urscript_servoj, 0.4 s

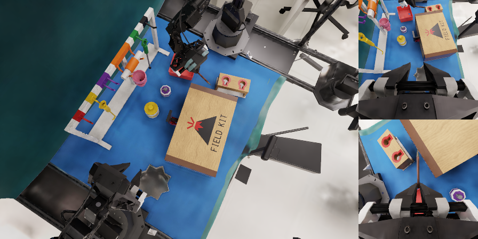R joints -23 -2 33 29 75 -103, 20 -190 121, -49 -2 -87, 33 92 -21, 4. L joints -5 -58 46 1 55 -3, 0 253 280, 0 -71 -70, -100 -1 1, 33. Camera -118 201 891, 12 -22 -97, -87 -49 0
servoj([-0.3951, -0.0397, 0.5720, 0.5008, 1.3035, -1.7908]) # right
rq_move(241) # right
servoj([-0.0850, -1.0119, 0.7945, 0.0148, 0.9649, -0.0482]) # left
rq_move(131) # left

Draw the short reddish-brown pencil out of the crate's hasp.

servoj([-0.3337, -0.0848, 0.6860, 0.4112, 1.2539, -2.0676]) # right
rq_move(255) # right
rq_move(127) # left
